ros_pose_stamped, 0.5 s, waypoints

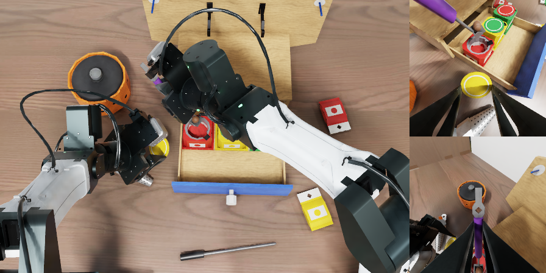R 392 129 175, 46 67 -58, 83 -56 0, 14. L 299 155 70, 38 -59 -71, -84 -55 1, 51. Camera 11 34 915, 35 2 -94, 1 -100 -2
right_pose: {position: {x: 0.3919, y: 0.1289, z: 0.1749}, orientation: {x: -0.787, y: -0.415, z: -0.404, w: 0.213}}
right_gripper: {position: 0.0136}
left_pose: {position: {x: 0.2995, y: 0.1551, z: 0.0703}, orientation: {x: 0.814, y: -0.440, z: 0.331, w: 0.184}}
left_gripper: {position: 0.0510}

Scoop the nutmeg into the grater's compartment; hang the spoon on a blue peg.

right_pose: {position: {x: 0.3869, y: 0.1465, z: 0.1736}, orientation: {x: -0.789, y: -0.413, z: -0.402, w: 0.212}}
right_gripper: {position: 0.0000}
left_pose: {position: {x: 0.2782, y: 0.2157, z: 0.0965}, orientation: {x: 0.810, y: -0.406, z: 0.383, w: 0.183}}
left_gripper: {position: 0.0472}
